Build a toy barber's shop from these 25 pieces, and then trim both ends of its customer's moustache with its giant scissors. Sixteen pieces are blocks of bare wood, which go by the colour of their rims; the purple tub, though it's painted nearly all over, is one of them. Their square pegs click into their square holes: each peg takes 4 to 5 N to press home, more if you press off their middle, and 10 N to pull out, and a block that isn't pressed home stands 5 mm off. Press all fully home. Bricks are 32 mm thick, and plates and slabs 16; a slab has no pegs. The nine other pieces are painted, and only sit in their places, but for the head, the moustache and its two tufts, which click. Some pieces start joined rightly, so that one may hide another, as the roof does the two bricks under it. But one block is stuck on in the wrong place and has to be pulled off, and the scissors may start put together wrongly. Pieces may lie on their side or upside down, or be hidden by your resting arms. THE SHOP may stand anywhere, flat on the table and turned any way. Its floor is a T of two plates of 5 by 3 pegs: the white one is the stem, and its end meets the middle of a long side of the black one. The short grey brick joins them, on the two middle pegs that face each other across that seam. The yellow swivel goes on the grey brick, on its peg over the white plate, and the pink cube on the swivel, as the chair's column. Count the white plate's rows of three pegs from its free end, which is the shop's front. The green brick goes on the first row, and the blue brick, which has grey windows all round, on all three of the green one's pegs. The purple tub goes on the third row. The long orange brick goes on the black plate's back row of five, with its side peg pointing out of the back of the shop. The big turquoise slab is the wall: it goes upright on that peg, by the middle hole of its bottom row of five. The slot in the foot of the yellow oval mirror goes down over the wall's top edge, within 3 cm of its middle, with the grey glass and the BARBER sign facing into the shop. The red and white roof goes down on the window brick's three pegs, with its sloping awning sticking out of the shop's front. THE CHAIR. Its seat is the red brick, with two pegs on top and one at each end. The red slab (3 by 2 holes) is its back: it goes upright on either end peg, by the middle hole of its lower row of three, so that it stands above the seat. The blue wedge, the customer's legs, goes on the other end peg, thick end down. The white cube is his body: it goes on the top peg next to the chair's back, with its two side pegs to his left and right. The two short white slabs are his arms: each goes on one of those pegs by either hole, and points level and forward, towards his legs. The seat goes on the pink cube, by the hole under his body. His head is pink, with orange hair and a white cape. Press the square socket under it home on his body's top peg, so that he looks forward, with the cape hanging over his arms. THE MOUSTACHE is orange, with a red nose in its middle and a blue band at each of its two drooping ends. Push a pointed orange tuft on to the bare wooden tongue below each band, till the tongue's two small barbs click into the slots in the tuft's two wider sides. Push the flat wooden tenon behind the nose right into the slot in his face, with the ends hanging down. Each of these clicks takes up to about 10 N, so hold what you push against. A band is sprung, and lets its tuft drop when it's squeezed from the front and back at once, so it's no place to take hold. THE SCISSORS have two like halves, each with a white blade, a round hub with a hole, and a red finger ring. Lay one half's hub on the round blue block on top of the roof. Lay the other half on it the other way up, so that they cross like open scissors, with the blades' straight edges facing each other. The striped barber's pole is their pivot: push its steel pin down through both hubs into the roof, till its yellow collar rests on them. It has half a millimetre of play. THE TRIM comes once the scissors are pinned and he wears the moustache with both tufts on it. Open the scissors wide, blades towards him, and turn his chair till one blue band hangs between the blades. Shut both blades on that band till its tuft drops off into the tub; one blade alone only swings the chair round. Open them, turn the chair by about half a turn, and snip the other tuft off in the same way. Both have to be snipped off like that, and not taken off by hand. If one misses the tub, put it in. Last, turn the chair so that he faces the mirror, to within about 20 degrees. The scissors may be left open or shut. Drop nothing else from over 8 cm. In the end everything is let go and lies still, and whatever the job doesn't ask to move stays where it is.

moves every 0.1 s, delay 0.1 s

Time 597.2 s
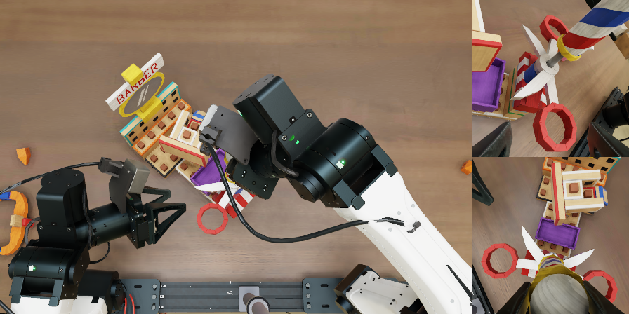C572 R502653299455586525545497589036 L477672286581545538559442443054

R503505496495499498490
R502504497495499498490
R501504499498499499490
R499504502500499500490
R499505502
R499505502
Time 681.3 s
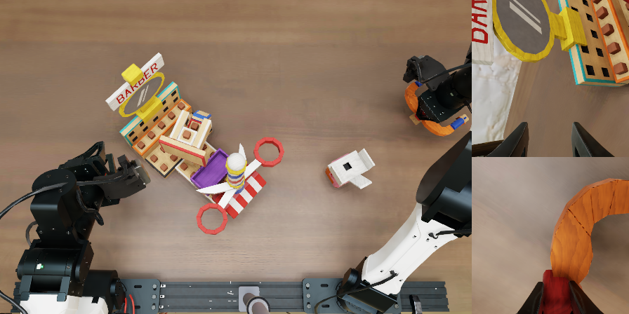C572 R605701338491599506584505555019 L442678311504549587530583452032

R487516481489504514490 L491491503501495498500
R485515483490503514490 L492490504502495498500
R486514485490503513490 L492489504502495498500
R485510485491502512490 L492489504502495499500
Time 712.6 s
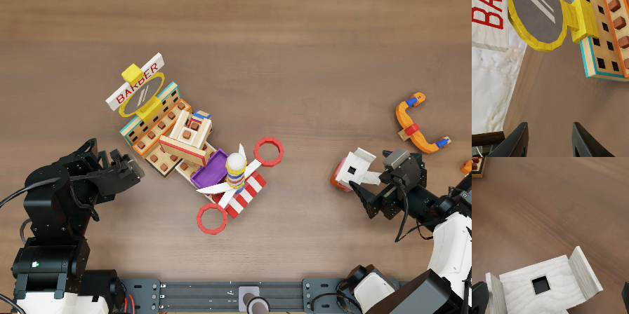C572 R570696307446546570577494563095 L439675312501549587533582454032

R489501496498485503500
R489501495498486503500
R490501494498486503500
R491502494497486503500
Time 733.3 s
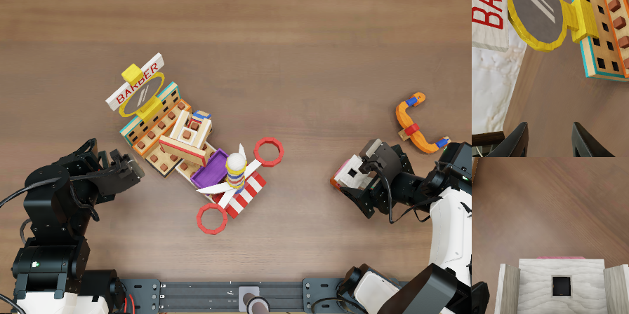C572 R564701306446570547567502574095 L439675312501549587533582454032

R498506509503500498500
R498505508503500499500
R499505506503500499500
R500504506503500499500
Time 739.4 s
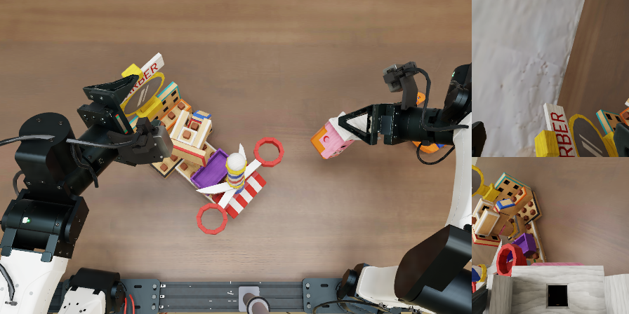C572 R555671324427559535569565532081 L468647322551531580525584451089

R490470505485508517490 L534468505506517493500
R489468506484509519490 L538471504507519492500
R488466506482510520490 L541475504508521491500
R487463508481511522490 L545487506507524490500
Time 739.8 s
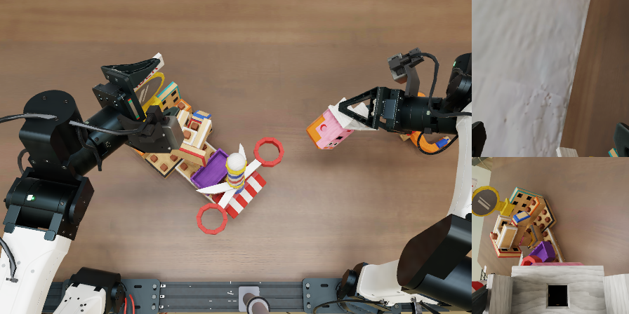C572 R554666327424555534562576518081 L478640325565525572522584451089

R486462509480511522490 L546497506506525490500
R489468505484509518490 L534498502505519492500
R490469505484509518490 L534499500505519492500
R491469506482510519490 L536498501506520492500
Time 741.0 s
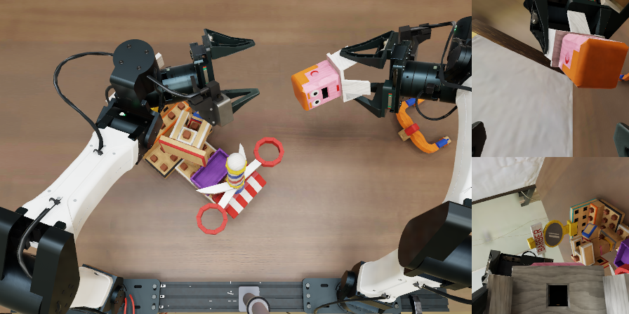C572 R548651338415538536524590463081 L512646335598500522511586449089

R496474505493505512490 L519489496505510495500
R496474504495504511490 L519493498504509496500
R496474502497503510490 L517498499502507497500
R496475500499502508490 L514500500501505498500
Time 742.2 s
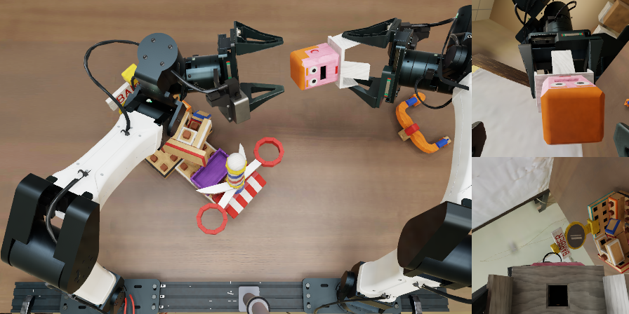C572 R547648342414533539510585448081 L521642334599492507510589455089

R497478493503499504490 L505504504
R497478493503499504490 L505504504
R497478493503499504490 L505505504
R497478493503499504490 L505506504
R497478493503499504490 L504505503
R497478493503499504490 L503504502
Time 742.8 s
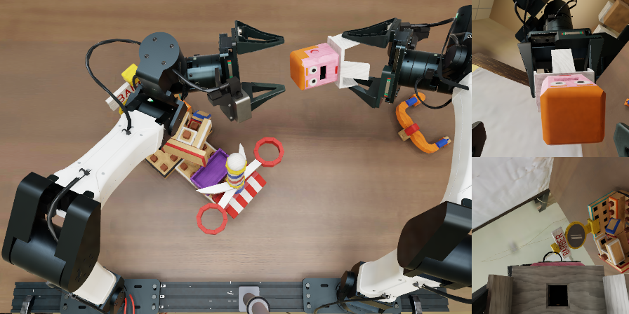C572 R547648342414533539510585448081 L522642335599492507510589455089

R497479494504499504490 L503503502
R498483495503499503490 L503503502
R499490496 L503503502
R500495498 L503503501
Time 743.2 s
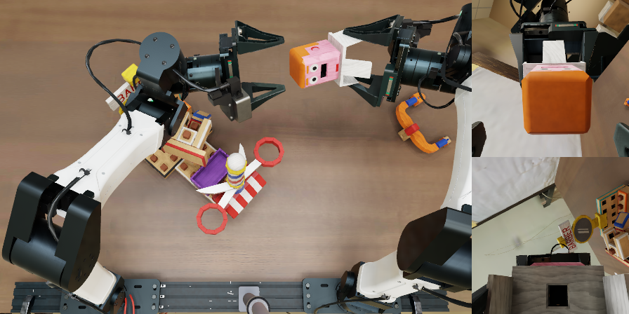C572 R546644341413530539508587450081 L522643335599492508510588454089

R501498499 L503503501
R501498500 L502503501
R501498500 L502503502
R501498500 L502502502
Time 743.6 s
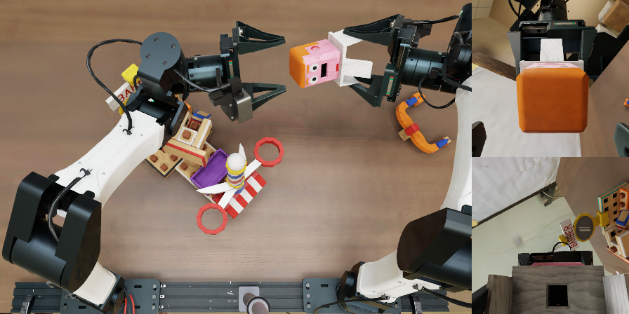C572 R546643341412529538507586450081 L522643335599493508510588454089

R501498500 L502502502
R501498500 L502502501
R501498500 L502502501
R501498500 L502502501
L501502501
L502502501
L501502501
L501502501
L501502501
L501502501
L501502501
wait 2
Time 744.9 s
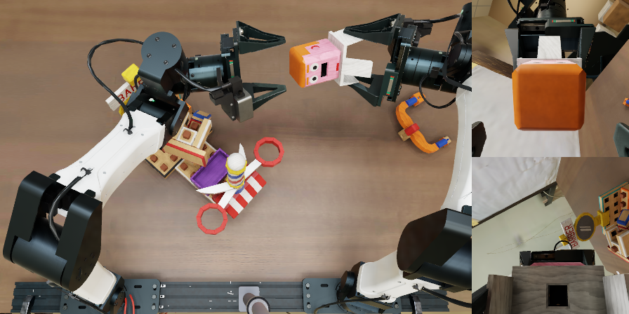C572 R545642341412529538507587450081 L522643335599493508510588453089

hold
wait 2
L508498501
L515497502499500499500
L515498501
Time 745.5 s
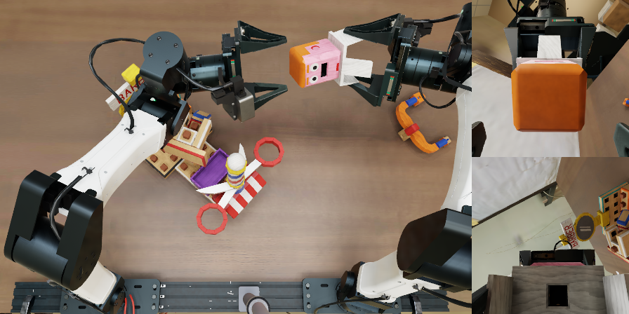C572 R545642341412529538507587451081 L524643335599493508510588453089

L514500502
L510500503
L510498504
L509499502
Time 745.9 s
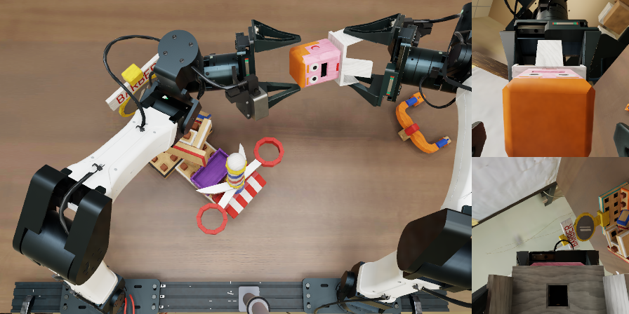C572 R545642341412529538507587451081 L528643335599492507510587453089

L507500502
L507501502
L507500502
L508500502
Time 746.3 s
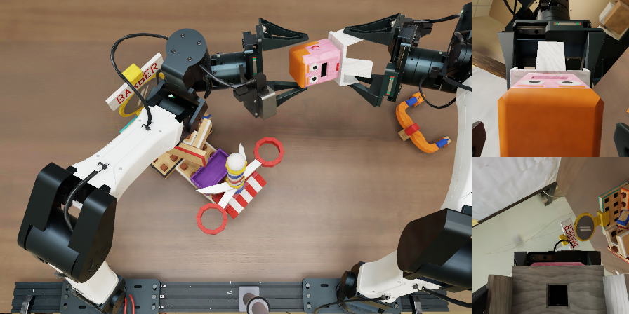C572 R545642341412529538507587451081 L532642336599492508511587452089

L505500501
L502500501
hold
hold
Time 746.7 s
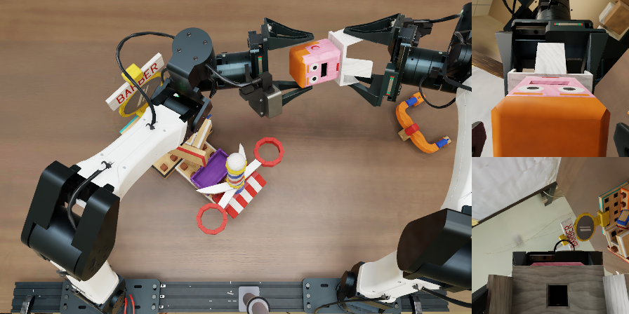C572 R545642341412529538507587451081 L533642336599492508511587452089

hold
L499500501502499500460
L499500501501499500460
L499500501501499500467
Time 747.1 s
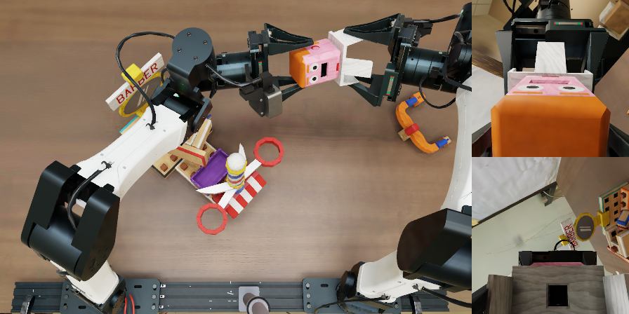C572 R545642341412529538507587451081 L533642336599493508511587452063

L500500500501500500484
L500500500501500500485
L499500500501500500485
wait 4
R500501500500500500515
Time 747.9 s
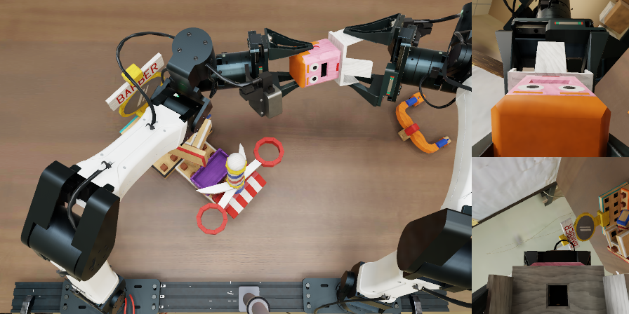C572 R545642341412529538507587451081 L533642336599493508511587452054

R500501500499500500515
R500502500499500500512
R501504500
R510505498497502499500 L499497499
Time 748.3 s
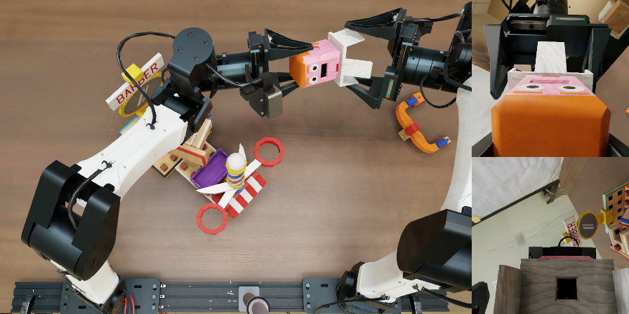C572 R545641340412527538506587452095 L533643336599493508510587451054

R518503497495503499500 L500497499
R527515497493503493500 L500497499
R532529499490503488500
R531548503489503484500
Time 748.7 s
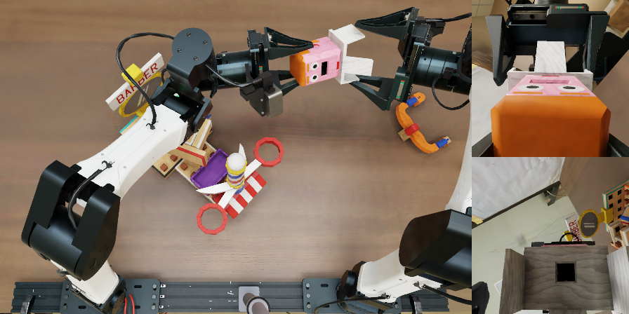C572 R549638339413528540506587451095 L533642337599492509512588453054

R528560505487503481500 L500501499
R524563506487502480500
R527567507484503479500
R531571506481504478500
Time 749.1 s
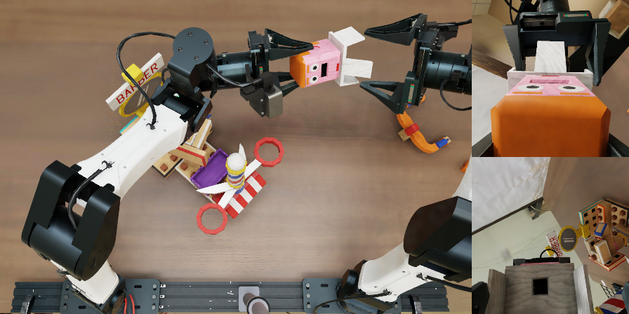C572 R556646340419541541516584448095 L533643336599493509510587452054

R528563505483504481500 L500498499
R531563503483504480500 L500498499
R533564501483504479500 L500498499
R530558501484504482500 L499498500
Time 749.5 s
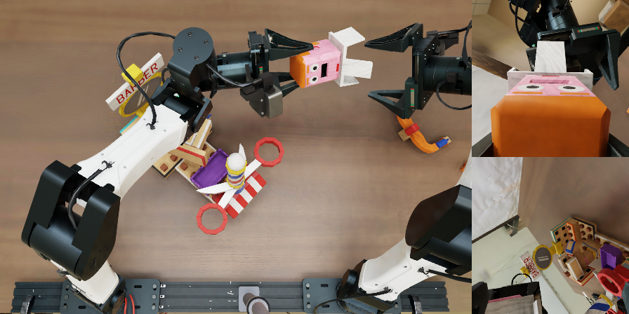C572 R562657341428557539527575440095 L533643336599493508510587452054

R534560499483505481500 L499498500
R537561498482505479500
R533555497484505482500 L500498499
R536558496482505480500 L500498499
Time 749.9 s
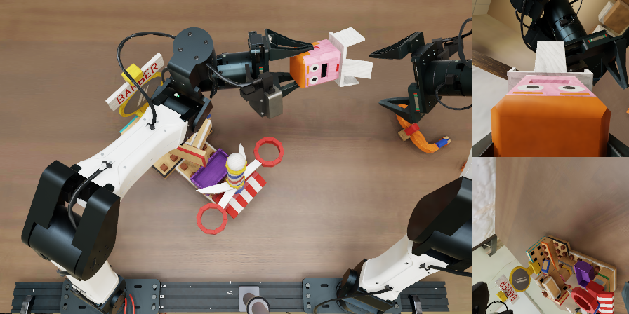C572 R568665341437569536535567434095 L533643336599493508510587452054

R539559494481506479500
R535553494483505482500
R538553492483506480500
R541553489482506479500 L500498499
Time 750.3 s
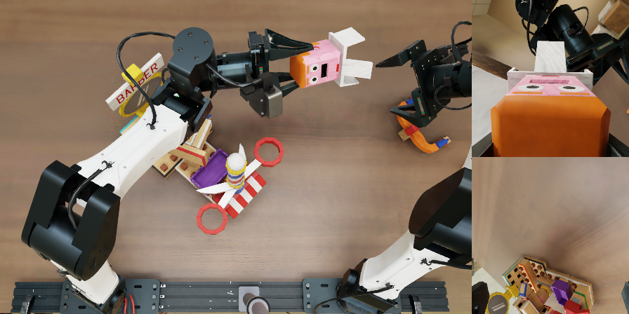C572 R576675341451581531542554427095 L533643336599493508510587452054

R546555488481506476500 L500498499
R550556486480507475500
R551554484479507474500
R552551483479507474500
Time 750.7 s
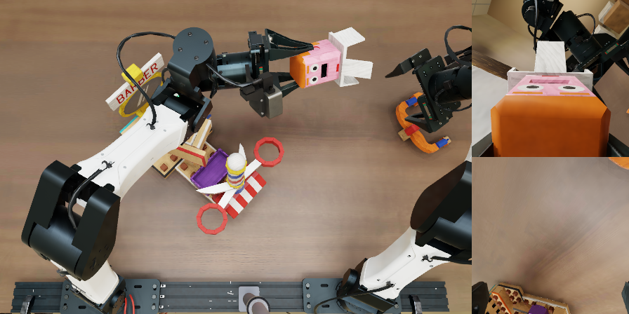C572 R586684340468591525548538421095 L533643336599493508510587452054

R541542485483506480500
R539538484484506481500
R537535484484505482500
R532533485485505484500
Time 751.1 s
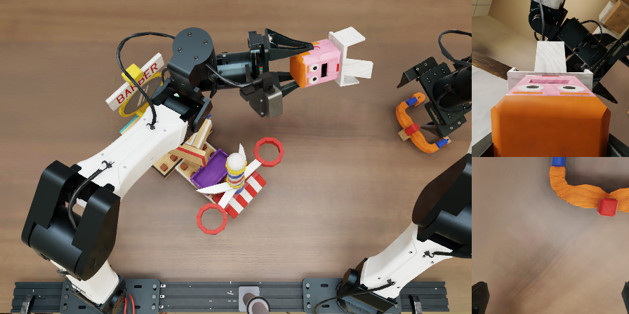C572 R595690338484597518550523417095 L533642336599493508510587452054

R530535485486505486500
R527534486487505487500
R526534485487505488500
R523531486488504489500
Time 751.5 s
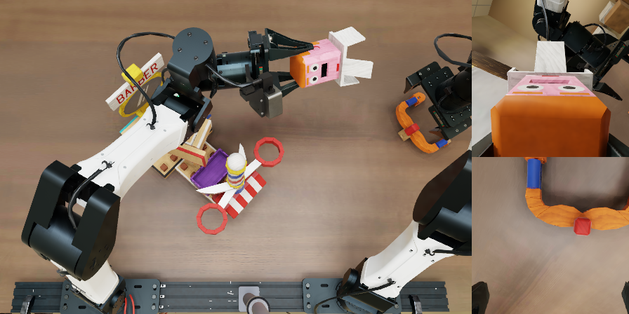C572 R599693337493599514550516415095 L533642336599493508510587452054

R519531487489504492500
R516532488489504493500
R514533488490504494500
R513534488490503495500
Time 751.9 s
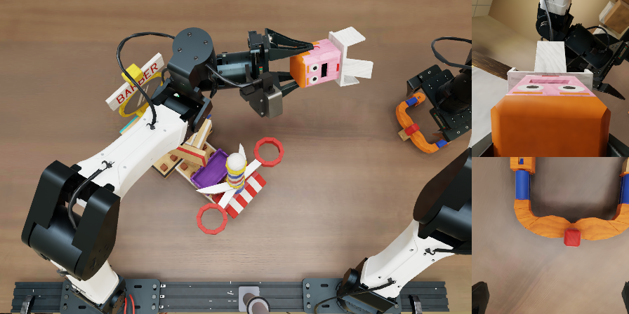C572 R602695336498599512550512414095 L533642336599493508510587452054

R512533488490503495500
R512528490491503495500
R512526489491503495500
R512524488490503495500
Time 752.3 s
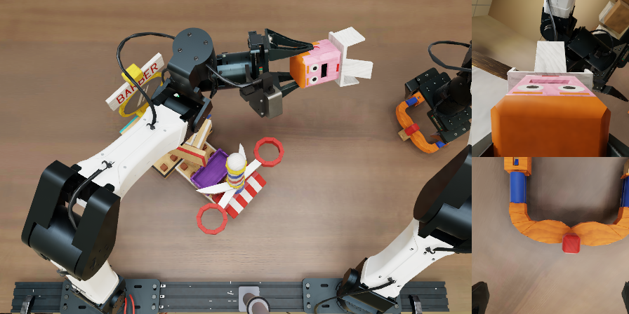C572 R602698336498599511550511414095 L533643336599493508510587452054

R511524487490503495500
R511524487490503496500
R511524487490503496500
R511523487490503496500
R511523487490503496500
R510523487490503496500
R510523487490503496500
R510523487490503496500
R510523487490503496500
R510523487490503496500
R509520488491503496500
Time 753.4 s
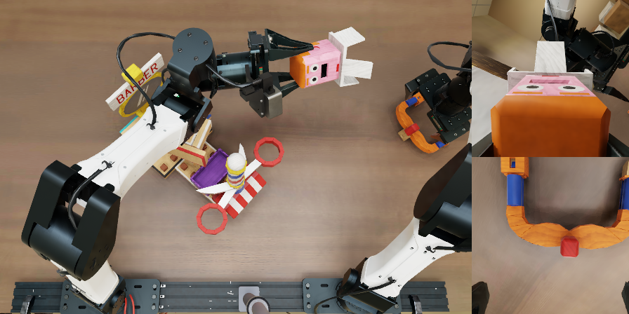C572 R603699336499599511550510414095 L533643336599493508510587452054

R508512491494502496500
R506504496497501496500
R505500498499500497500
R504500498
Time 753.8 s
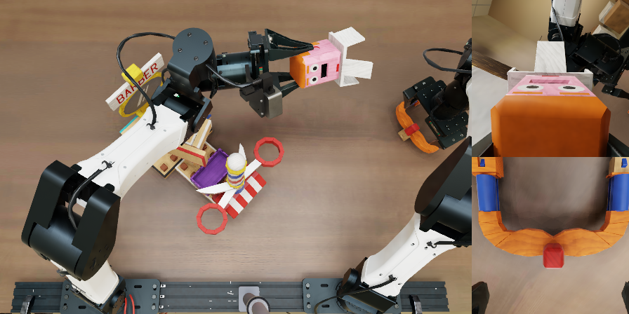C572 R604704334501600504548503412095 L533643336599493508510587452054

R503500498
R503500498
R502500498
R502500498
R502500498
R503500498
R502500498
R502500498
R502500499
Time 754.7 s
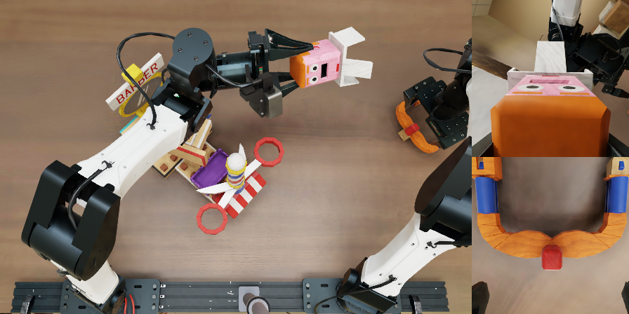C572 R605704334501600504548503412095 L533643336599493508510587452054

hold
hold
hold
hold
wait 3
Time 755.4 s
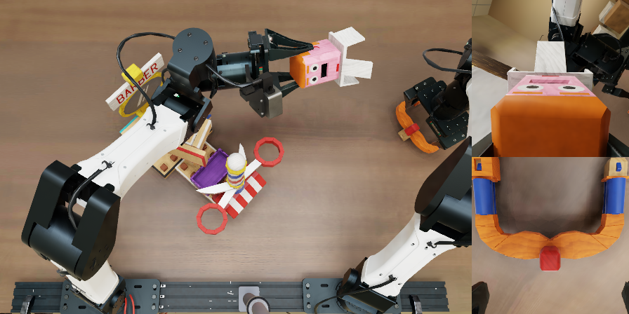C572 R605704334502600503548502412095 L533643336599493508510587452054

hold
hold
R495509503500499500460
R492516506500497501460
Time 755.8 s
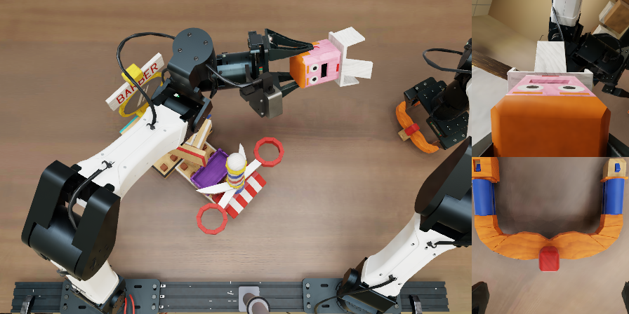C572 R605704334502600503548501412095 L533643336599493508510587452054

R491517506500497501475
R492519505
R493517504
R495516504
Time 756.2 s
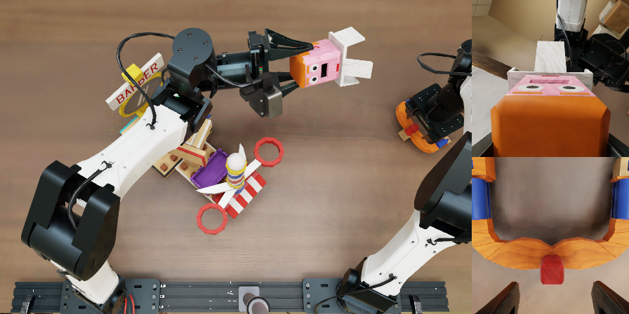C572 R605709334502600502549501413053 L533642336599493508510587452054

R496514504
R496512504
R495511503
R495511502
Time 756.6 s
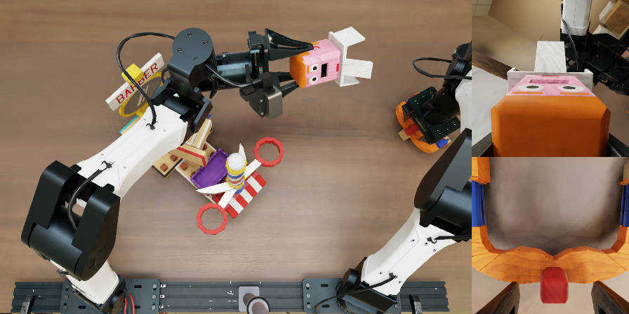C572 R605713334502600503549501413052 L533642336599493508510587452054

R495509502
R495507502
R495504502
R496503500
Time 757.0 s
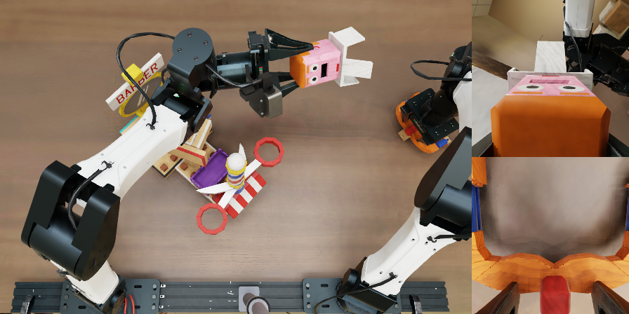C572 R605715335503600503549502413052 L533642336599493508510587452054

R498503499500500501500
R498503499
R497502499
R496502499
R496502499
R496502499
R496502499
R496502499
R497502499
R497502499
R498502499
R498502499
R498502499
R497502499
R497502499
R498502499
R498502498
R498502499
R498502499499500501460
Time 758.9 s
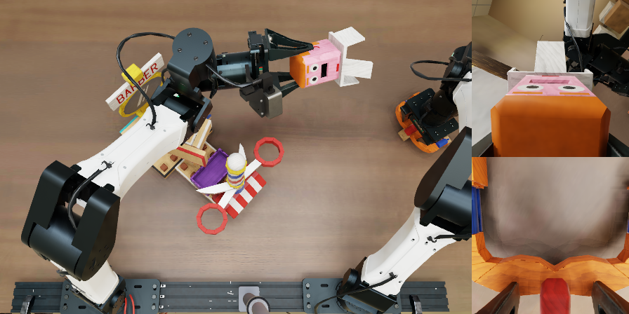C572 R605715335503600504549502413052 L533642336599493508510587452054

R498502499499500501460
R498502499499500501471
R498502499500500501488
R498502499500500501489
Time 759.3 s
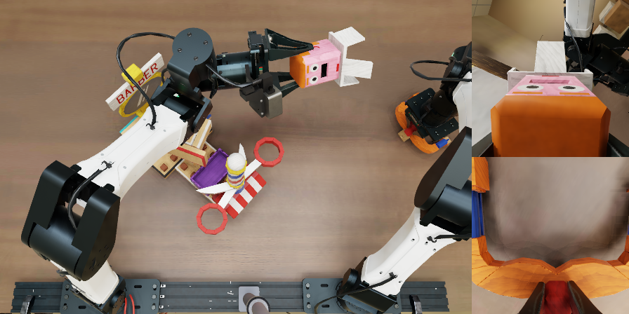C572 R605715335503600504549502413017 L533642336599493508510587452054

R498502499499500501489
R497502498
R498502498
R498502499
R498502499
R498502499
R498502499
R498502499
R498502499
R498502499
R498502499
R498502499
R498502499
R498502499
R498487497 L489499497501496502490
R498472496 L479498494502492504490
R498462495 L474497491503490504490
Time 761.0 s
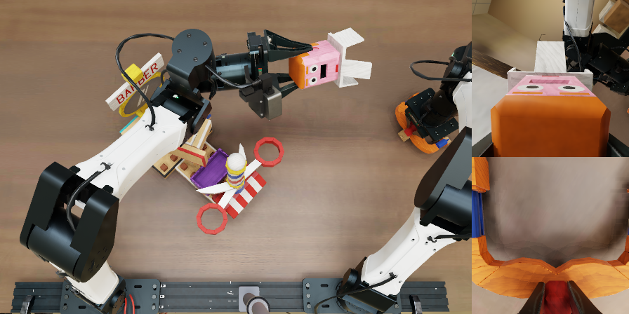C572 R605715335503600503549501413018 L532643335599494509510587451054

R489456492501499502490 L469492491504488505490
R480453491505499504490 L467495492504486507490
R476455489506498505490 L471500494503487508490
R471451489510498506490 L471502493502486509490
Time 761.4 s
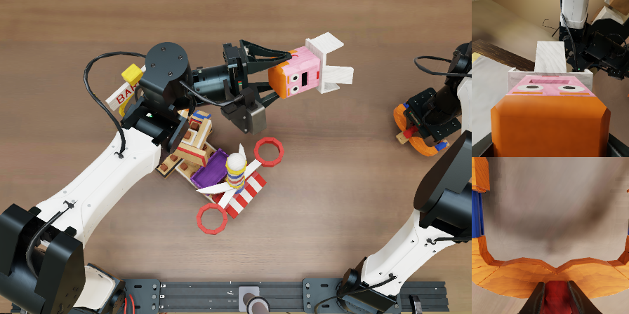C572 R601709331497600500550501413018 L523639330598497520512589456054

R468453488512499508490 L470504493502485510490
R466455487513499509490 L468507492501484511490
R465455489514499510490 L466505491501484511490
R464455490515499510490 L466504491501484511490
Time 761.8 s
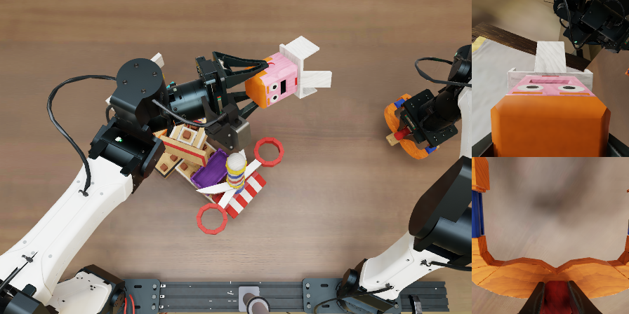C572 R591699327488599506550511414018 L513636324594503534512591460054

R464456491515499510490 L468506492500485511490
R463456490515499511490 L468507492500485511490
R463456490516499511490 L467508492500485512490
R463458489515499511490 L467508493499485512490
